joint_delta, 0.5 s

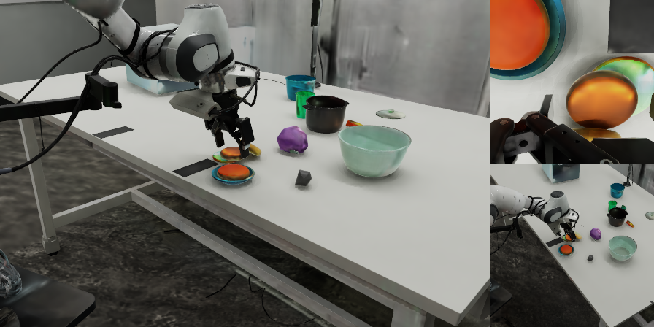R joints 79 57 -2 -72 -1 142 12, 784 -179 24, 20 -8 -98, 38 93 0, 87. Camera -111 -648 430, 83 40 -40, 44 -90 0

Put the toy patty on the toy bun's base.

R500516499528500482509501
